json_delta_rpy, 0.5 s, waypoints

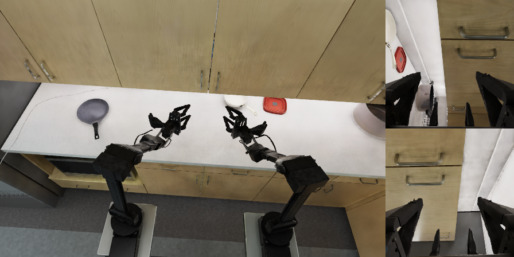R 473 -99 358, 87 50 1, 1 1 -100, 74. L 476 80 350, 86 -52 -1, 1 0 100, 74. Camera -176 42 1183, 56 1 -83, 5 -100 2

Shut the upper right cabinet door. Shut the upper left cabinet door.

{"right": {"position": {"x": -2.8, "y": -1.1, "z": -4.0}, "rotation": {"roll": 0.1, "pitch": 0.4, "yaw": -0.1}, "grip": 1.00}, "left": {"position": {"x": 1.5, "y": 4.2, "z": -1.6}, "rotation": {"roll": -0.3, "pitch": 0.0, "yaw": 0.5}, "grip": 1.00}}
